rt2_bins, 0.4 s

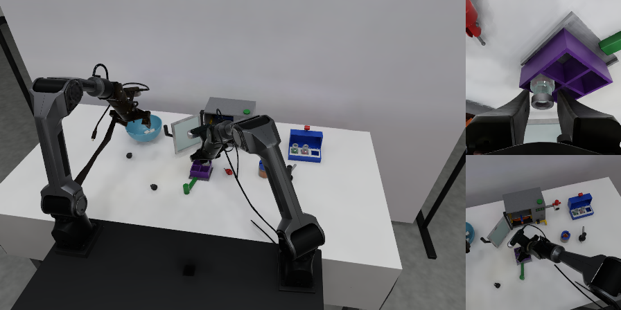R 424 42 52, 38 33 -86, -65 76 0, 28. L 461 307 155, 46 -3 -89, -1 100 -4, 86. Camera -498 -229 888, 75 13 -65, 18 -98 0

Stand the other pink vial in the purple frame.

0 130 120 155 126 122 125 185 128 128 128 128 128 128 33
